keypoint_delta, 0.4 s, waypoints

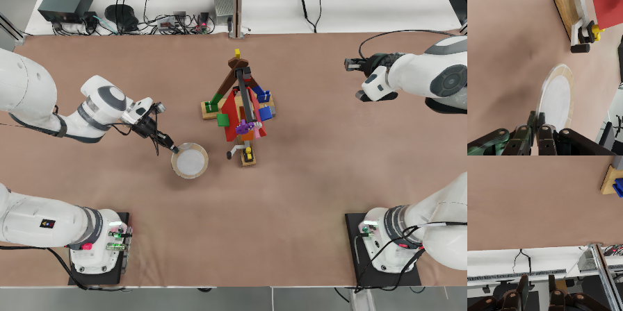R 396 631 580, -18 64 75, -98 -8 -16, 24. L -236 826 334, 62 69 -36, 60 -72 -34, 3. Camera 934, -1 94 35, 100 1 0

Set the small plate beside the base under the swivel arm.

R500500500504500501496499500 L563505502496508506501501503
